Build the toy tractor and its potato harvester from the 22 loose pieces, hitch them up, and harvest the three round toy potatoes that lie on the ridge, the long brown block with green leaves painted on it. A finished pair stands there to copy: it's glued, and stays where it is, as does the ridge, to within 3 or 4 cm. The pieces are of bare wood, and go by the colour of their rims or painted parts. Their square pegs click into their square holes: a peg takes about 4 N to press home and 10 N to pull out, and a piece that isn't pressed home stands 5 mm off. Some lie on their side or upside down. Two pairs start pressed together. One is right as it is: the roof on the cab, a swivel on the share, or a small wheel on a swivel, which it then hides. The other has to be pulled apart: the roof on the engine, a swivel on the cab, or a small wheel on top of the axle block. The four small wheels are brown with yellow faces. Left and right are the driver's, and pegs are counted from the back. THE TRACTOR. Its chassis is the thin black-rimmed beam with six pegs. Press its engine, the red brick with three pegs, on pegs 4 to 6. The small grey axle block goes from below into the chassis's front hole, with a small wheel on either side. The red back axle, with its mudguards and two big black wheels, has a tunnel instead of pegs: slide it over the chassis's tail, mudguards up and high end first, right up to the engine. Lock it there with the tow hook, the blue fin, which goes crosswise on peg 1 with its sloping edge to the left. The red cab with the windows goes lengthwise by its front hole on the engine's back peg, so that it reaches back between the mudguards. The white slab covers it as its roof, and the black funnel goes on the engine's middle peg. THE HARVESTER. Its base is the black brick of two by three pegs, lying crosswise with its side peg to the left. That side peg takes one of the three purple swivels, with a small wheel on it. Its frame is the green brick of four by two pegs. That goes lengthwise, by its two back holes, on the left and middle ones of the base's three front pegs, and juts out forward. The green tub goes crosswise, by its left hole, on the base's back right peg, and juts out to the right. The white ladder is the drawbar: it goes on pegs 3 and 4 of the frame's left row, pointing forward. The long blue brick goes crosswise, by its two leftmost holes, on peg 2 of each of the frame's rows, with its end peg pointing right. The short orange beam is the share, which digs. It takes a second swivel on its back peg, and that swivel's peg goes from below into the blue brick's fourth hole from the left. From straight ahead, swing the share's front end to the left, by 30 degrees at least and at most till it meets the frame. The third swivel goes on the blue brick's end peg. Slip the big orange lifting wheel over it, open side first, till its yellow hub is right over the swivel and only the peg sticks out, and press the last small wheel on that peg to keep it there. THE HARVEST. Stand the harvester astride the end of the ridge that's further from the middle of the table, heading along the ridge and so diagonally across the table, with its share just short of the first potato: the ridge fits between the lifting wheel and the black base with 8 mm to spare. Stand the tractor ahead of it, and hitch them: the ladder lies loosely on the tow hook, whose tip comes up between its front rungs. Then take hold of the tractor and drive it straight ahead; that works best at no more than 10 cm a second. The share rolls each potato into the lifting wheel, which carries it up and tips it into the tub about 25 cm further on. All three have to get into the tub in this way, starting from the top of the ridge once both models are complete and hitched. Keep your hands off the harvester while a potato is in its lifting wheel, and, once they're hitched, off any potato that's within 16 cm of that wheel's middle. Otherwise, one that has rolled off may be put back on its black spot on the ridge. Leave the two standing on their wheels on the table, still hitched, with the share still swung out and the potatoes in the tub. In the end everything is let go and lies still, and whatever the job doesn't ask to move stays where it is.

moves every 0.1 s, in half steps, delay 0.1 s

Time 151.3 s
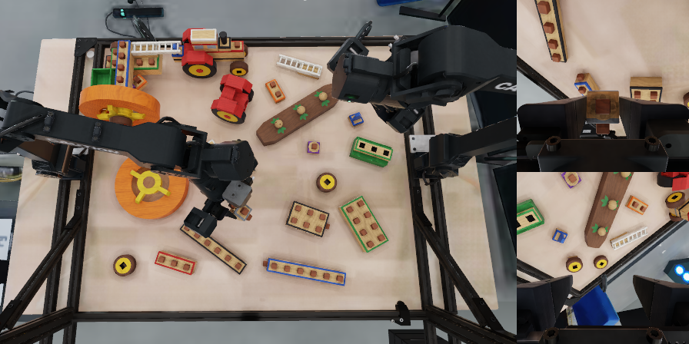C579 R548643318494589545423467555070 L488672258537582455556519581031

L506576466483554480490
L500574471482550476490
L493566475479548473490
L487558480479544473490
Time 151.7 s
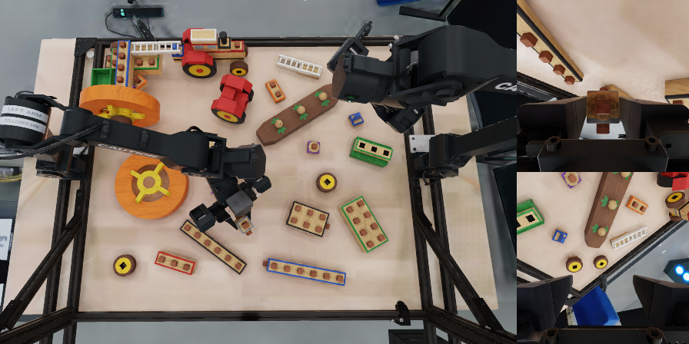C579 R548643318494589545423467555070 L488686251527569433583518553031

L484550483479538473490
L481544486482530476490
L482534491485524479490
L487524494489518482490
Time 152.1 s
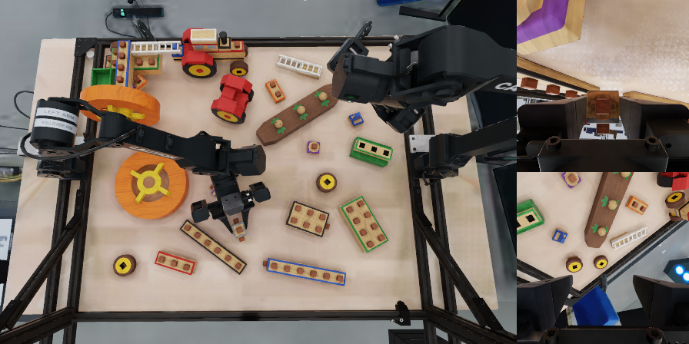C579 R548643318494589545423467555070 L485696248521554418595508529031

L492514498493510490490
L498504501497504497490
L498502501
hold
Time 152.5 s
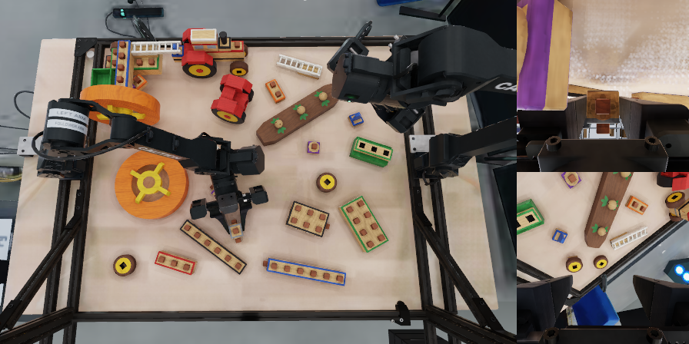C579 R548643318494589545423467555070 L484698248518549415597503523031

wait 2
L500504500
L500508500499500498490
L502510499
L502510501501498498490
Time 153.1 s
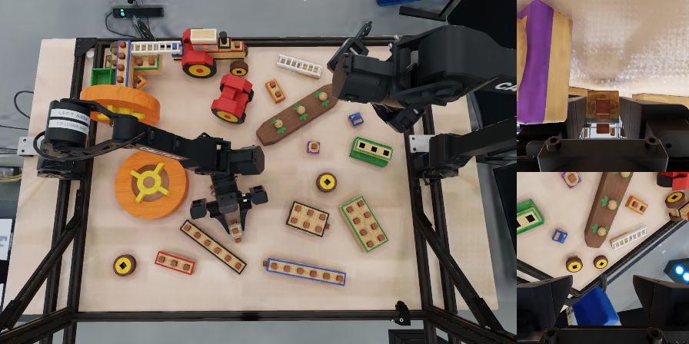C579 R548643318494589545423467555070 L484699248519548414597502523031

L502510501501498498490
L500510500
L502510501501500496490
L502506501
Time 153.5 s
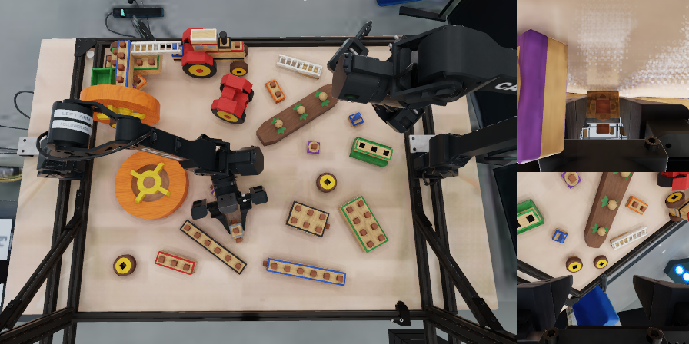C579 R548643318494589545423467555070 L484701248520548415597501523031

hold
hold
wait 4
L498502499500500500525
L499502502500500500525
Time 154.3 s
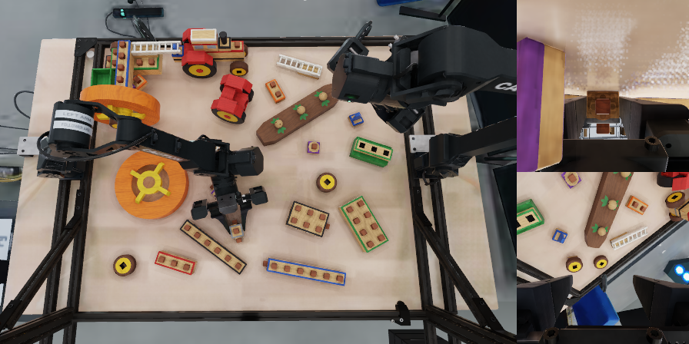C579 R548643318494589545423467555070 L484701247520548415597500523032

L500500500500500500522
L499498502498500499505
hold
hold
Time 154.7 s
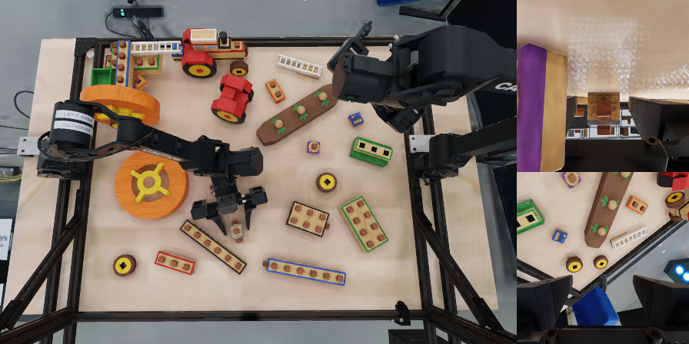C579 R548643318494589545423467555070 L484701247520548415597500523054

hold
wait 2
L499494510
L496490520
L496486528
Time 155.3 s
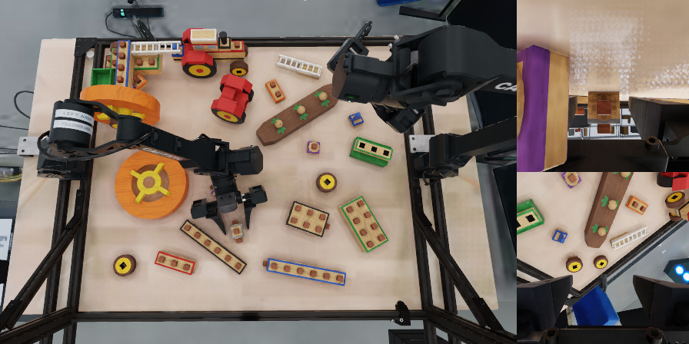C579 R548643318494589545423467555070 L484701249520548414597500523054

L495486526
L495486526502500501500
L494488521
L493458540504496499500
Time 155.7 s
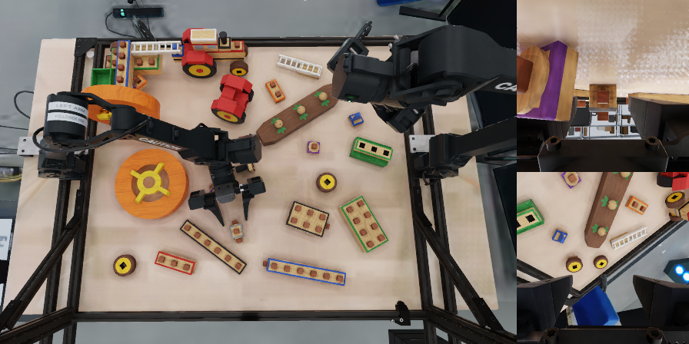C579 R548643318494589545423467555070 L483698254520548415597500523054

L491428560507490496500
L487410565510486493500
L481410557513484491500
L474408553515482492500
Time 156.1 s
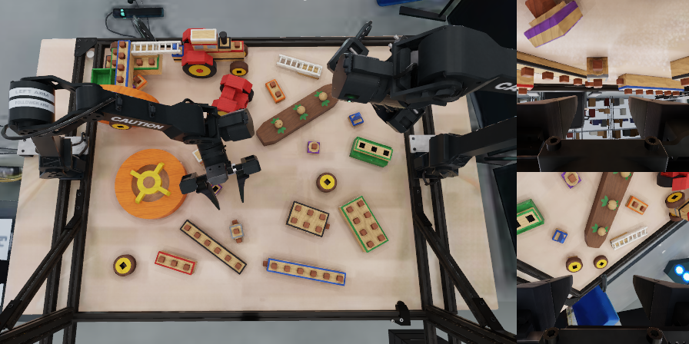C579 R548643318494589545423467555070 L481684264528551419595495530054

L468408553515482492500
L458410552517480492500
L450416548517480492500
L446430541514482494500
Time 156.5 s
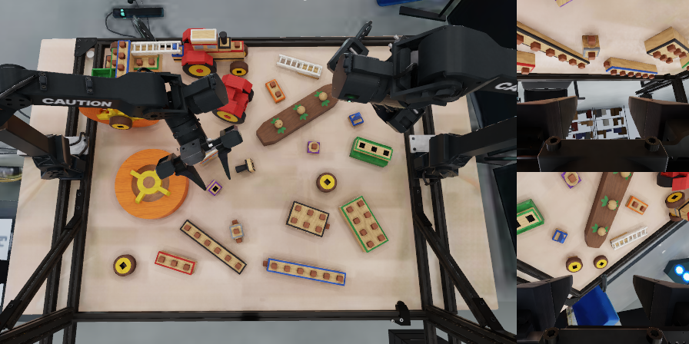C579 R548643318494589545423467555070 L474665275541558429590486540054

L448438535512484495500
L470468518507490498500
L491490508
hold
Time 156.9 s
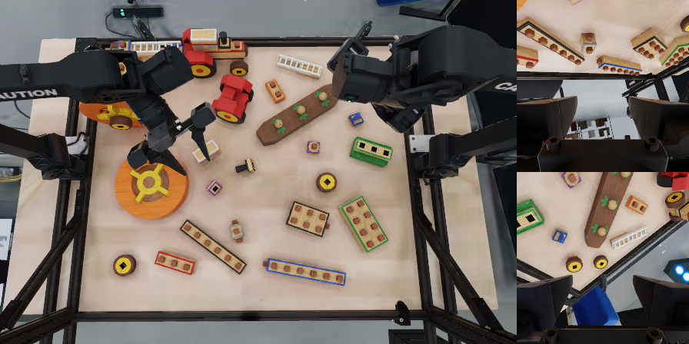C579 R548643318494589545423467555070 L467655280548561437586480547054

hold
L490492505502498501500
L468472516507490498500
L438448528514482494500
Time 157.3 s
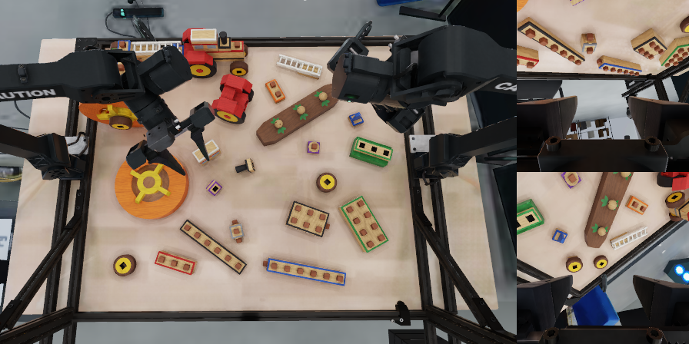C579 R548643318494589545423467555070 L465654281549562439585479548054

L414444531517476492500
L404450528518474495500
L415464519516478496500
L443478510511486497500
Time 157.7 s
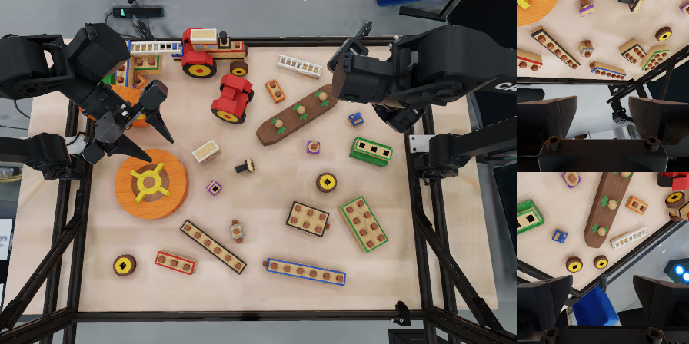C579 R548643318494589545423467555070 L449644286560565454576470557054

L476494505504494499500
L493500502
hold
hold
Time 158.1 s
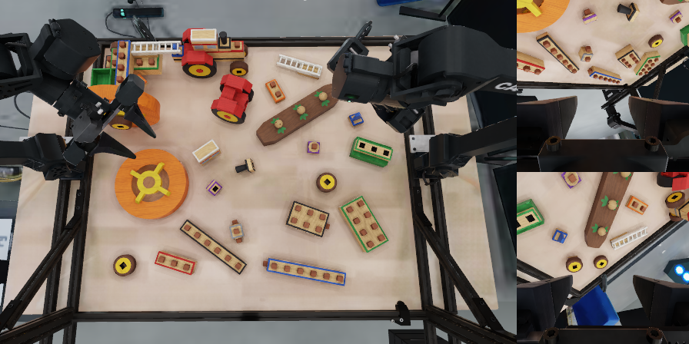C579 R548643318494589545423467555070 L444642287563566459573467560054

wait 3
R498502501499498498500
R495506503498494493500
R493508504498490491500
R490510505498486491500
R487512509496484491500
